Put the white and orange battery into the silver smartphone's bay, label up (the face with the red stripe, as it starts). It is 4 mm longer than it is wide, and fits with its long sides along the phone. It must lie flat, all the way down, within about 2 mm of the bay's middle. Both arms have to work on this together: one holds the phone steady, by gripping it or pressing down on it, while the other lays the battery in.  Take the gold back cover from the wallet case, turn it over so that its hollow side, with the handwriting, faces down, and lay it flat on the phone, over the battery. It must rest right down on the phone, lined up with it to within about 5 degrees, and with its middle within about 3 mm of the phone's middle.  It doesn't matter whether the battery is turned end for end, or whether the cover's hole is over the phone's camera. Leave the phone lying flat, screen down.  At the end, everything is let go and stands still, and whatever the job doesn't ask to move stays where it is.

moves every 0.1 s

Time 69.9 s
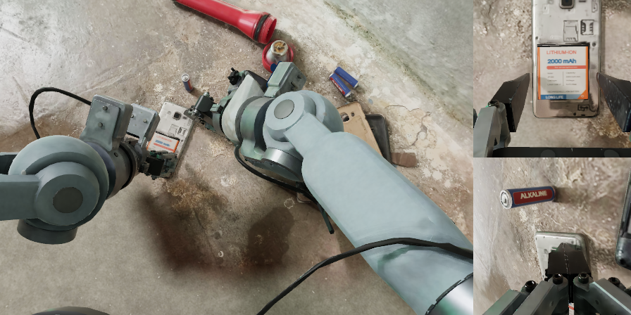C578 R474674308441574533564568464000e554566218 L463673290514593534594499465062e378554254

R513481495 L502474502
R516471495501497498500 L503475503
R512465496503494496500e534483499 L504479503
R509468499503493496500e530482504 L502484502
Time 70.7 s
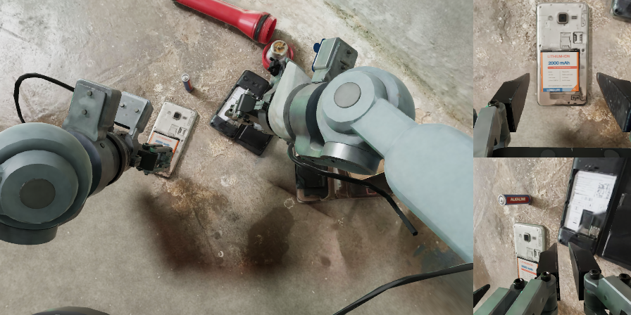C578 R496661302452583527581554477014e576556215 L463661289514593533594499465062e373549255

R524489495503490492516e521479507 L501498503
R523492496503492493512e520478508 L501498503
R524491497503491492519 L501498503
R524491493503489491516 L500498503
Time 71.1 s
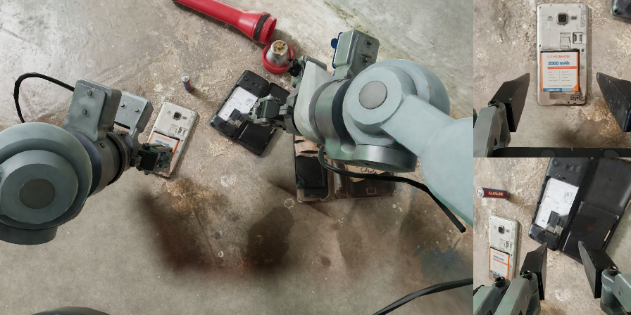C578 R508659300460588524589544489035e583548216 L463661289514593533594499465062e373549255

R523492496503491493511 L501498503
R523492495503492493519 L501499503
R525492493502490491516e516476507 L501499503
R522492495502491493512e514474511 L501498503
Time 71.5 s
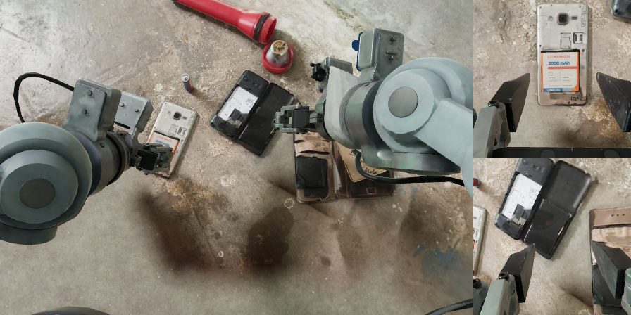C578 R520658297469592523595532501056e589541217 L463661289514593533594499465062e373549255

R523491497503491493519 L501498503
R527493494503490491516 L501498503
R522494494502492492512 L501498503
R521493495502492493514e510477507 L501498502
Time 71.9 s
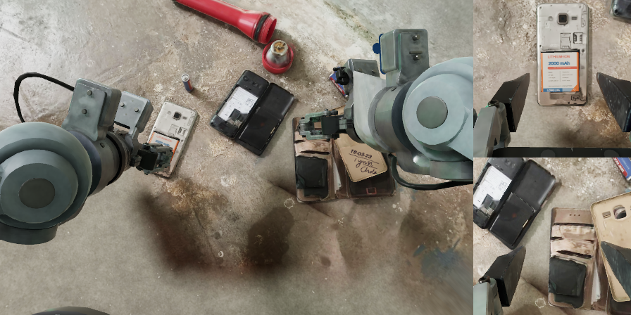C578 R532656295478595523597520512074e594534217 L463661289514593533594499465062e373549255

R526492493502490492512e511473508 L501498502
R526493495502491492509 L501499502
R520496495502492493500 L500499502
R515498494501492494500 L500499502
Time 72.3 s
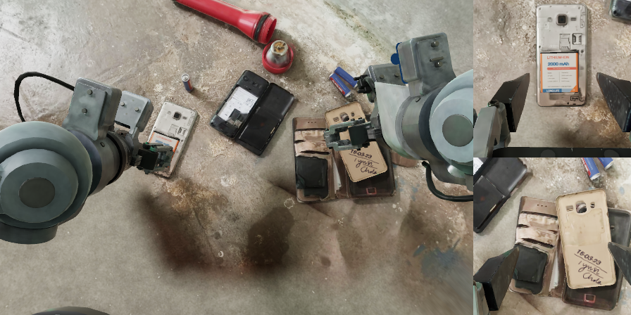C578 R544655293487596524597507524084e598526218 L464660289514593533594499465062e373549255

R515498495501493495500e504483508 L500499502
R511498497501495496500e502482511 L500499502
R507498498501496497500 L500499502
R502501499500497499500
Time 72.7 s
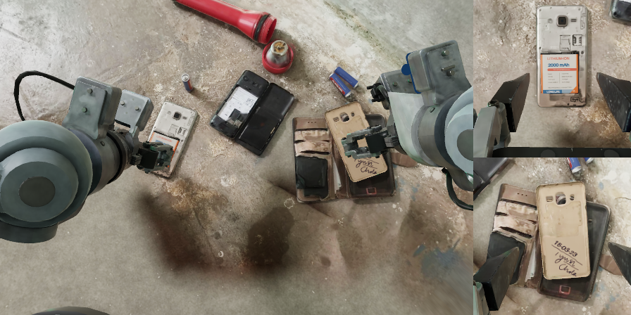C578 R550655291492597524596501529084e599521220 L464660290514593534594499465062e373549256

R500504499
R501505500e497493511
R499505500e496492512
R500504500500498499500
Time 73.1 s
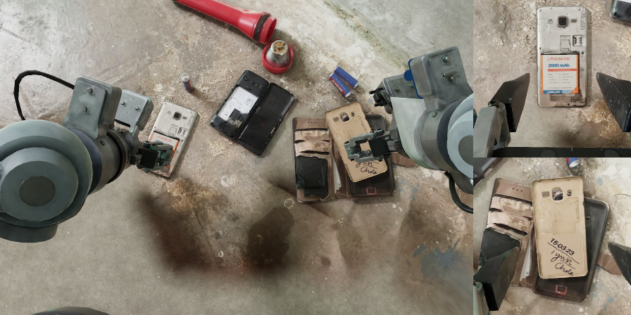C578 R551657291492597524595501530084e598520223 L464660290514593534594499465062e373549256

R501505501
R498503501
R496501500
R494500499e498496506
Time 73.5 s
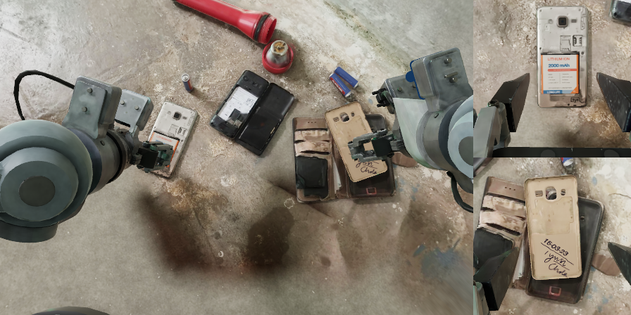C578 R553658291493597525595499530084e598520223 L464660290514593534594499465062e373549256

R494500499e498496506
R496499501
R496498502
R496499501
R497499501
R496499501
R496498501
R497498501
R497499501
R497499502
R497499501
R497499501
R496498501
R496498501
R497499501
R497499501
R497499501
R497499501
R497499501
R497499501
R497499501
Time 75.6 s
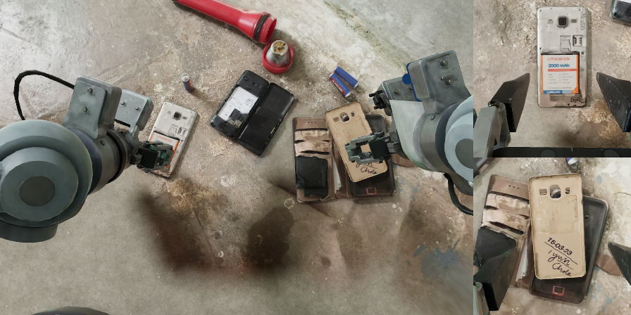C578 R552659291492597524595500531084e597519225 L464660290514593534594499465062e373549256

R498499501
hold
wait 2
R499511500
R499520500501499500500
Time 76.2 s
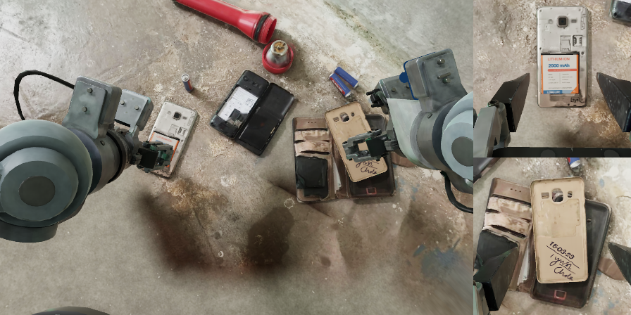C578 R551659291492597525595500531084e597519225 L464660290514593534594499465062e373549256

R500524497
R502521495
R502517498
R502514499501500500500
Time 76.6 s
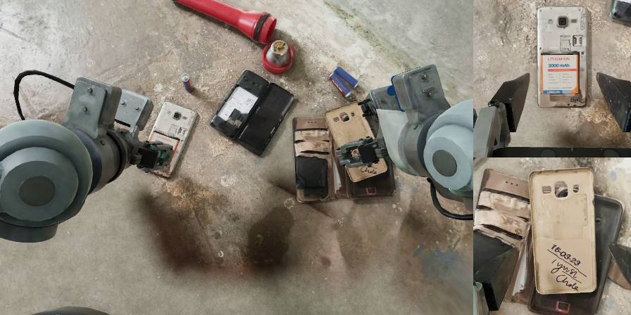C578 R551667291491596526595500532084e593525227 L464660290514593534594499465062e373549256

R502509498
R502508496
R501508498
R501510498
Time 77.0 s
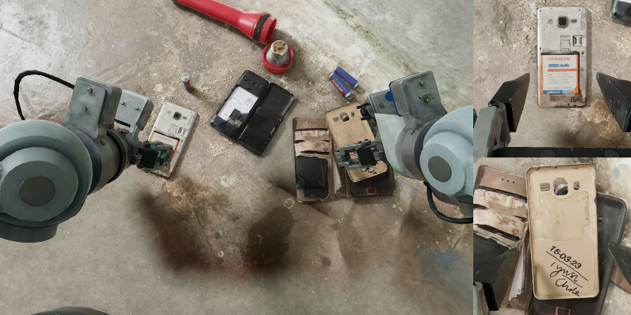C578 R551670291491596526595500532084e593526227 L464660290514593534594499465062e373549256

R502510498
R502509498
R502506498
R501503498
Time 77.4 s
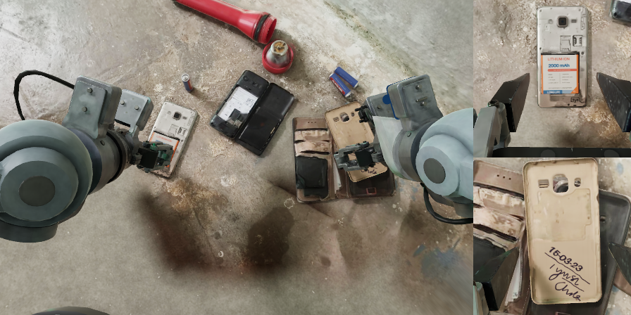C578 R551672291491596526595500532084e591528227 L464660290514593534594499465062e373549256

R501502498
R501502498
R501502498
R501502498
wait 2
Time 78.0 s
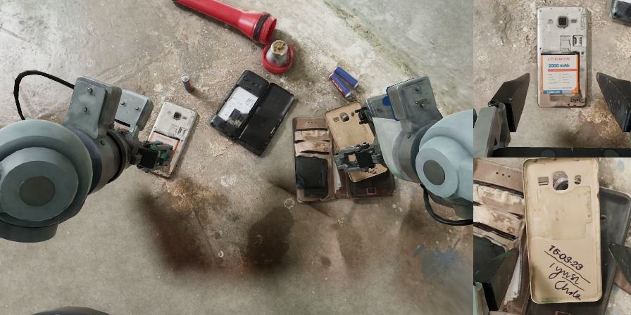C578 R551673291491596526595500532084e591528227 L464660290514593534594499465062e373549256

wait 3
R500501500
R500501500500500500475
R500501500500500500475
R499500501500500500481
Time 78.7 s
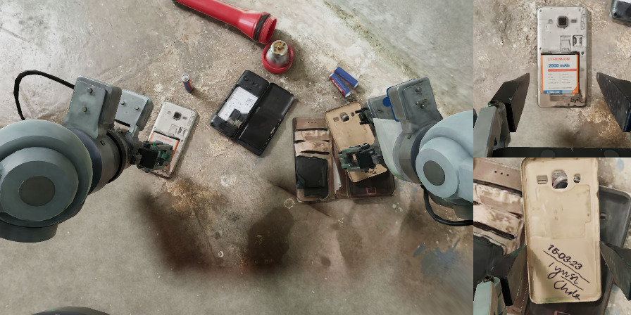C578 R551673291491596526595500532069e591528227 L464660290514593534594499465062e373549256

R499500501500500500492
R499500500500500500492
R499500500500500500492
R499488500 L503499501498500496500
R498475501 L506497502497501493500
R496471503500502508490 L508494505496501489500
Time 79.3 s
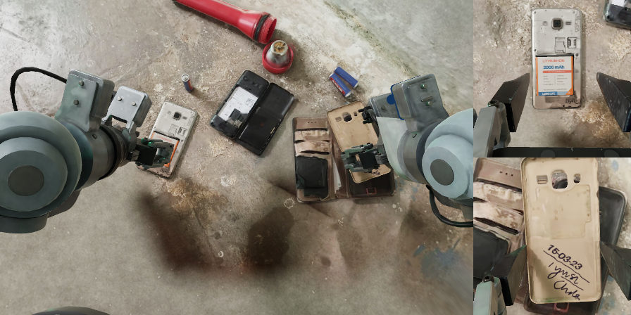C578 R552669289492596525595500532069e593526226 L465660290518593531593494464062e372547256

R492473504501505516490 L513492504494501486500
R495477503501507517490 L511491506494500486505
R493477504501506517490 L511491506494500486505
R488478505501506518490 L511492506494501485505
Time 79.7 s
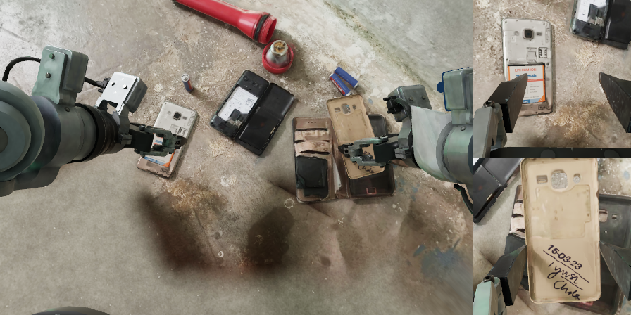C578 R547659290468591527594526524068e600521219 L472656291541589521588468465066e366541256

R489480505501507517490 L510493506494501486500
R488483504501507517490 L509494506494500486500
R485485502500506517490 L511493507494500486500
R485487502500506517490e501512485 L509494507493501486500
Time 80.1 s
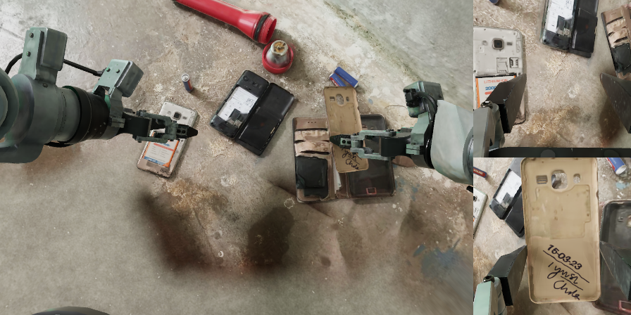C578 R541653290451582531587546517068e602522214 L476652293558581514580449468068e364539256

R484489503500506517490e500515485 L509493506493501486500
R483491501500507517490 L508494508494500486506e502506495
R482491502500507517490 L509494507494500486506e504510495
R482492502500507517490 L509495505493500486506
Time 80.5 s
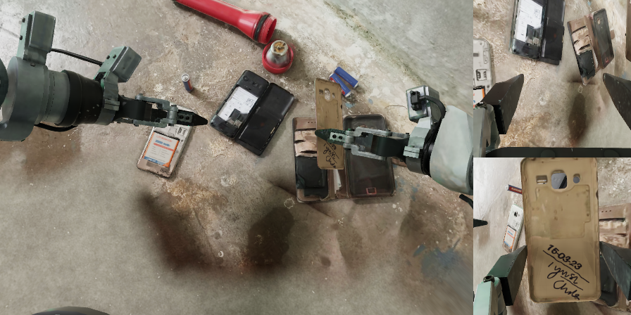C578 R533648290435567536574566510068e601528209 L482648295574567505565430472072e365540255

R482493503501506517490 L509495505493500486500
R481492502501506517490 L510495507494500486500
R482493502500507517490 L510495508494500486500
R482493502500507517490 L509495507494501486500
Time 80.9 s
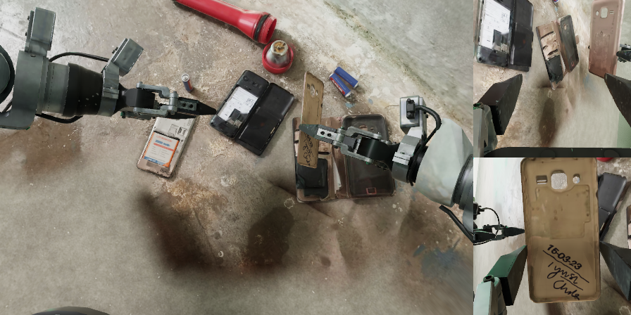C578 R524644291423546543553585504068e597536207 L488644296588547498545413480075e371546256

R481493502500506517490 L509496506493501486500
R482493502500506517490 L509496506493500486505
R482493502500506517490e483526493 L509497506494500487505
R482493501500506517490e481527492 L508497506494500487506
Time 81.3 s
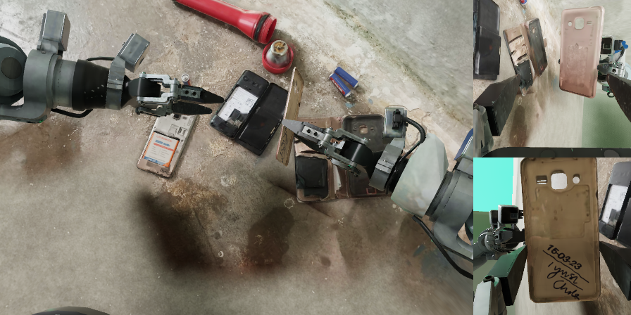C578 R516641291417526550530595501068e591545206 L493640298596526493525404488079e380553258

R484494502500506516490 L508497506494501487500
R491497502500504510490 L504501504496500493500
R493498502500504508490 L502502505497500495500
R493495503500504508490 L504497503496500493500e519505510
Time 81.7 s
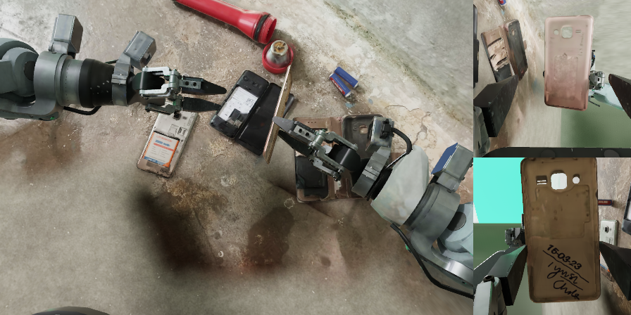C578 R511639291417512555515599500068e585552205 L495638299599512492512401495082e388558260

R490496501499503508490 L506499502497500494500e521505510
R493496502500502507490 L503501501498501496500
R496497502500502505490 L501501501498501496500
R496498502500502505490 L503500501498500496500
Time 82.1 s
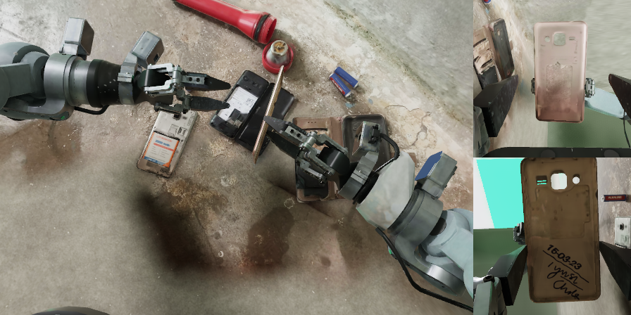C578 R508637291418505557506600499068e581556205 L497637300599504491504400498082e396560263

R495497502500503506490 L503500502498500496500
R493497502500503506490 L503499501498501496500
R496498501500501504490 L501501501
R500499502 L499502501
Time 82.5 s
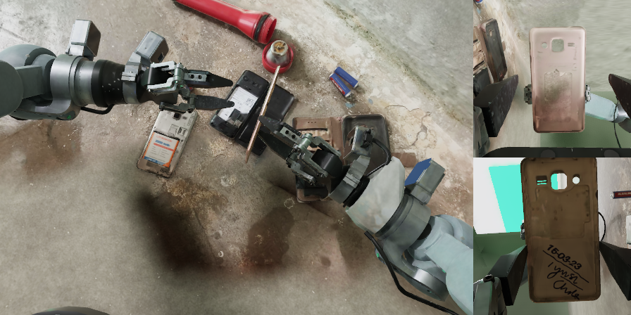C578 R506637291419500559499600499068e578558204 L498636301600500490500400500082e401562263

R502499503
R501499502
R500498502
R500498502
R500498502
R500498502
R500498502
R501499502
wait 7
L509501495
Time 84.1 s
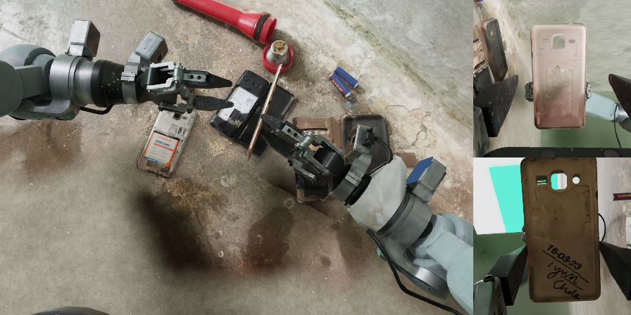C578 R506637292419500559499600499068e578558205 L499637300599500490500400500082e401562263

L516501492499499500500
L519500490
L514501491
L511501494
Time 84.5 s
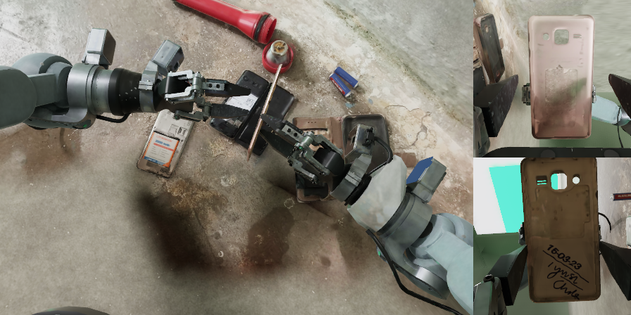C578 R506637292419500559499600499068e578558205 L504637297600500490500400501082e401563262

L508501496
L507501496
L506501497
L507501497e499498503
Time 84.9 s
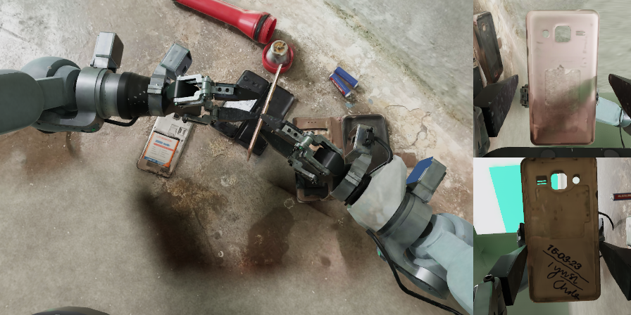C578 R506637292419500559499600499068e578558205 L508637296600500491500400501082e402563262

L507501497e499497504
L506501495
L504500498
hold
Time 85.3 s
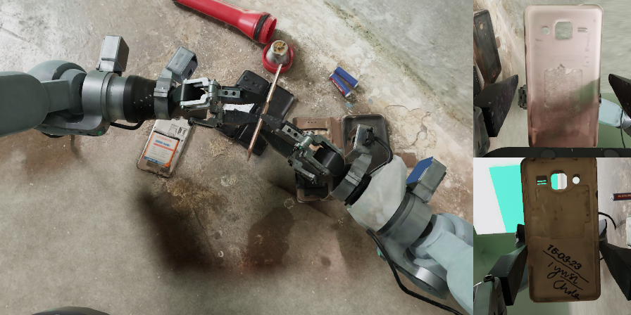C578 R506637292419500559499600499068e578558205 L510637295600500490500400501082e402563263

hold
hold
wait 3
L500500500500500501478
L500500500500500501478
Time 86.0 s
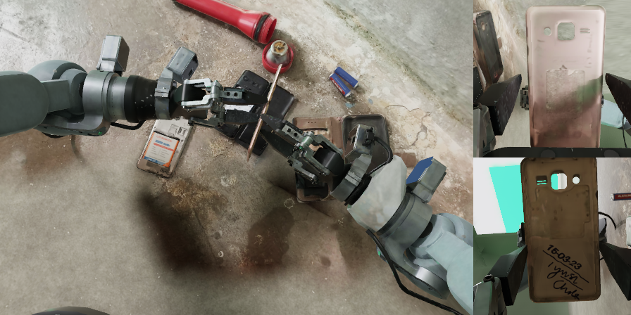C578 R506637292419500559499600499068e578558205 L510637295600501491501400501072e402563263

L499499500500500500484
L499500500500500500492
L500500500500500500492
L500500500500500500492
R499500500500500500517
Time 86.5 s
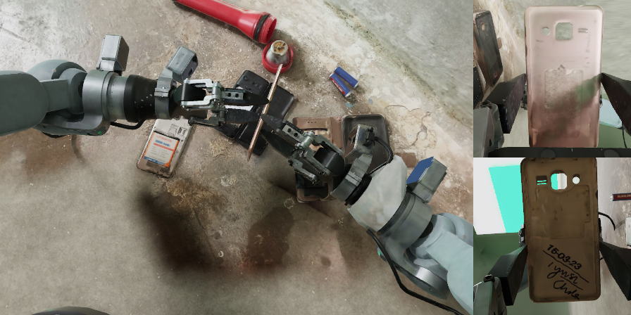C578 R506637292419500559499600499068e578558205 L510637295600501491501400501068e402563263

R499500500500500500517
R499500500500500500514
R500500500500500500505
hold
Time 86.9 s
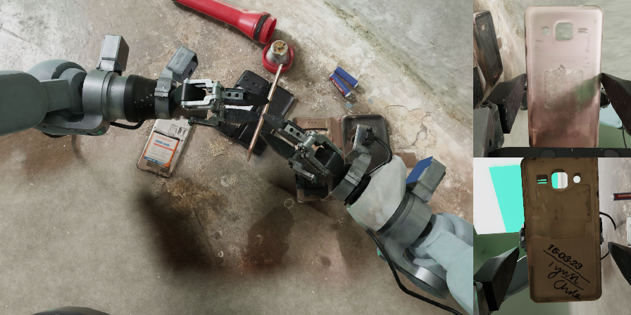C578 R506637292419500559499600499084e578558205 L510637295600501491501400501068e401562263

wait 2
R507500497 L491500503500500501490
R514501495 L482501506501500503490
R525502491 L479503506504500510490
R532503488 L484503503506500515490
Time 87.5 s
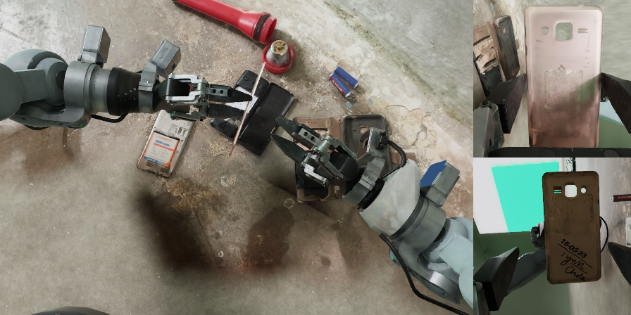C578 R512636290419498559498600500084e579557204 L502640298599513492513401497068e393558263

R533504487 L489498500507500515490
R531504488 L493498496506501515490
R524504491e504500490 L492500495506501515490
R519504493e503501490 L492501495507500515490
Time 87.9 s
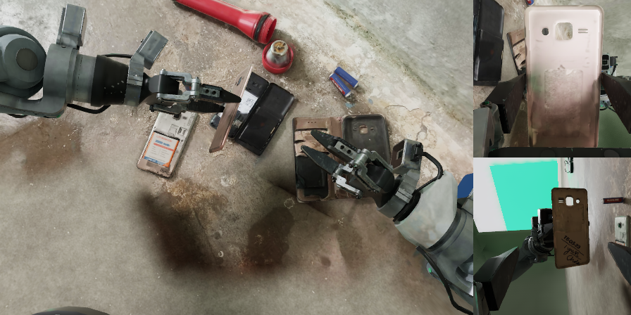C578 R522636286419499558499600500084e582556201 L497643299592538495537408487068e379549263

R511502497 L493504493507500515490
R504502497 L494505492506501515490
R501502498 L495506492506501516490
R501502498 L495506494506500516490
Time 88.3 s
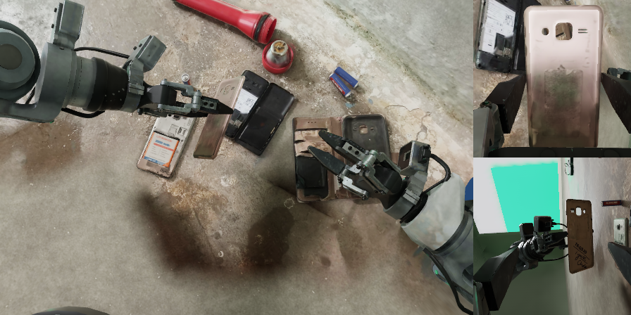C578 R524636286419499559499600500084e582557200 L492647297582558499556420480068e373543263

R501502498 L497505493507501515490
R500502498 L496507493507501516490
R500502498 L495507493507501516490
R500502498 L496507493506500516490
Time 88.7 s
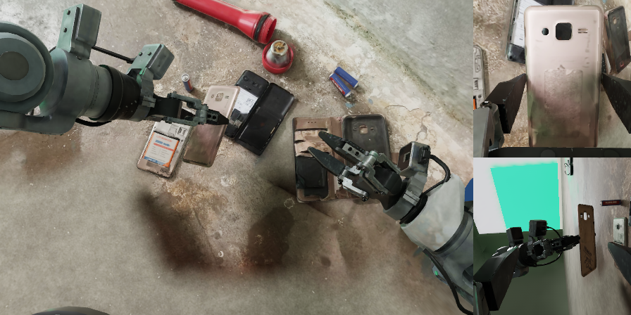C578 R524636285419499559499600500084e582557200 L489652296565576506574439473068e372542263

L495508492506500516490
L497508491506501515490
L496509492507501516490
L496509494507501516490
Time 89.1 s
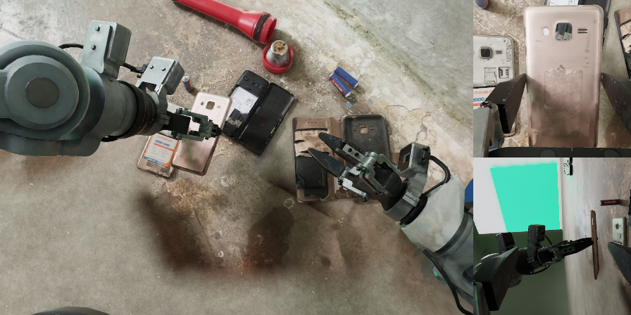C578 R524637285419500559499600500084e582557200 L484657294544589514587462468068e376544265

L497509493506501516490
L495509494506500515490e520518498
L499505495504500509490e513514496
L498505494502500508490
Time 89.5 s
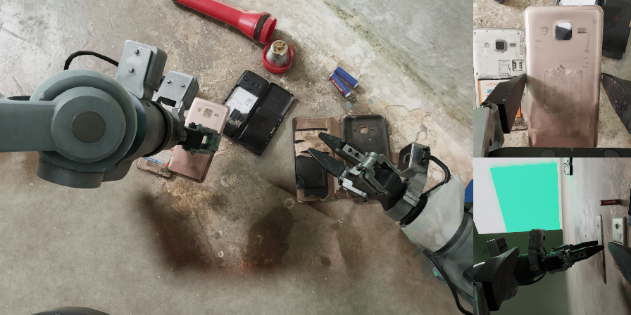C578 R524637285419500559499600500084e582557200 L482660292524595522593485466068e383551265

L495506497503500509490
L498506496503501508490
L496506497503500508490
L497506498503500508490
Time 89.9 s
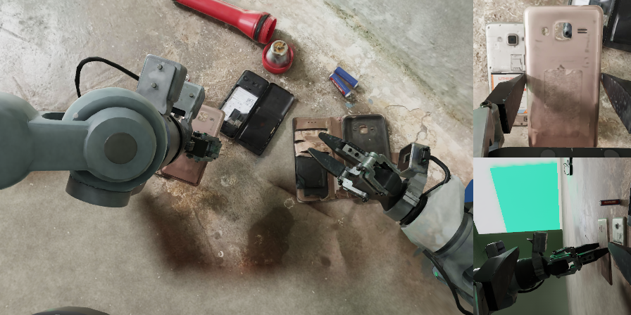C578 R524637285419500559499600500084e582557200 L480662291512596526594498465068e389555265

L497506497503500508490
L498504499502500505490
hold
hold
